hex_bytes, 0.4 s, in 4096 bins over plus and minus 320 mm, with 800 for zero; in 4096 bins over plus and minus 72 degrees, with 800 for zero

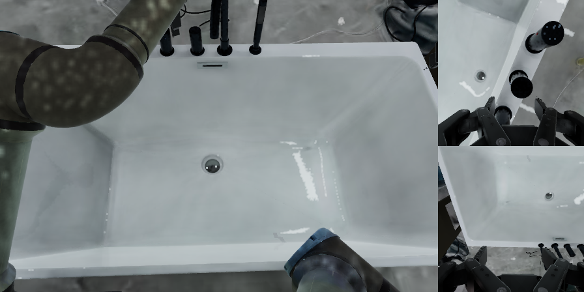R 374 331 315, 1 88 48, -100 2 -3, 88. L -139 645 744, 2 100 -5, -41 5 91, 66. Camera 1309, 1 89 45, 100 -1 0

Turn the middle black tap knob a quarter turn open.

8008008008008008000008788348307F88118B2415
